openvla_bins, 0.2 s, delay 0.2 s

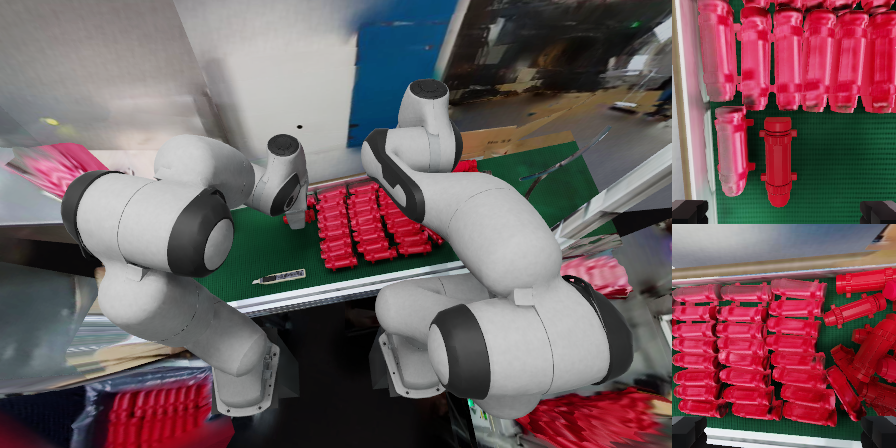R 168 -115 950, 0 47 88, 99 -11 6, 78. L -113 -61 1101, 1 40 92, 13 91 -40, 76. Camera 1101, -2 -46 -89

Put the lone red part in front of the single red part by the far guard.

128 128 128 128 128 128 255 128 128 128 128 128 128 255
